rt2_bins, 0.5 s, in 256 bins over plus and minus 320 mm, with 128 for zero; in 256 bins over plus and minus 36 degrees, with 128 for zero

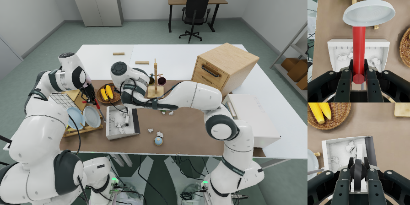R 462 225 326, 42 17 -89, 9 -99 -14, 20. L 401 426 307, 0 0 -100, 97 23 0, 20. Camera -129 9 965, 63 3 -78, 3 -100 -2

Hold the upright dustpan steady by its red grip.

0 133 99 150 119 127 127 254 128 128 128 128 128 128 254
